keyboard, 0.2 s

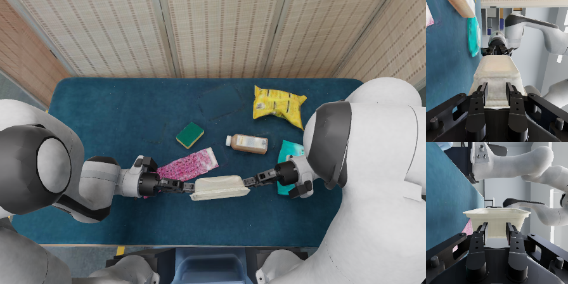R 101 730 153, -97 0 -25, 0 -100 1, 30. L -82 729 138, 100 0 -9, 0 -100 0, 30. Camera 867, -1 93 38, 100 1 0

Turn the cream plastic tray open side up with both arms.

R> s6 k7 e5 l1 L> a2 s2 k7 q3 x1
